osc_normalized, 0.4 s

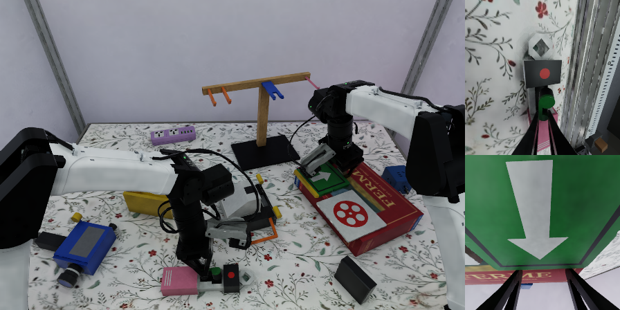R 439 -284 80, 11 -25 -96, 91 41 0, 60. L 156 75 46, -33 -17 -93, -94 -5 34, 13. Camera -166 0 647, 76 2 -65, 1 -100 -1

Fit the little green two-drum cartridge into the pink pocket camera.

[0.000, 0.003, 0.000, 0.000, 0.000, 0.000, -0.27, -0.003, 0.005, -0.001, 0.000, 0.000, 0.000, 0.81]
